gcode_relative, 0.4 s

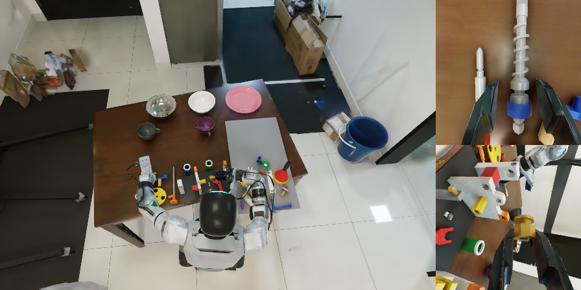R 288 26 172, 8 95 -29, 11 28 95, 23. L 331 364 12, 47 18 -87, 35 -94 -1, 43. Camera -181 -16 1235, 51 3 -86, 7 -100 0

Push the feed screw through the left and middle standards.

T1 G91 G1 X0.0 Y0.0 Z0.0 A0.0 B0.0 C0.0 S10.6
T2 G91 G1 X-3.2 Y-2.4 Z0.3 A-0.2 B-0.2 C-0.4 S43.9
